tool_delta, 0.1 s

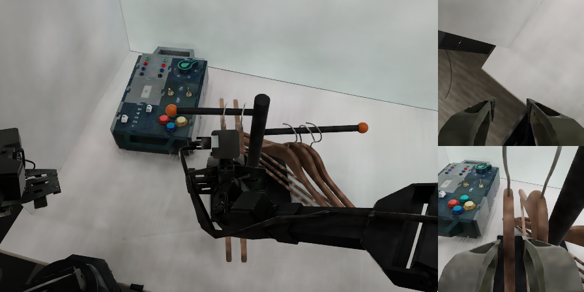R 14 627 406, 1 51 86, 100 -3 1, 21. L -396 651 301, -29 95 9, 90 24 37, 39. Camera 835, 0 82 57, 100 0 0

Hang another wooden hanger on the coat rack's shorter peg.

R499505467501500500501 L500500500500500500501
